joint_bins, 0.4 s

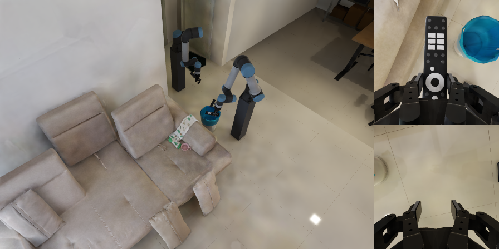R joints -116 -35 123 -178 -90 76, 79 -127 486, 0 0 -100, -20 -98 0, 48. L joints -209 -63 140 -172 -98 38, 403 489 644, 1 -17 -99, -92 -38 6, 37. Camera 1811 1575 2677, -42 -46 -79, -74 67 1

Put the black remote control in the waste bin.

128 128 128 128 128 128 145 78 168 122 105 134 71 0
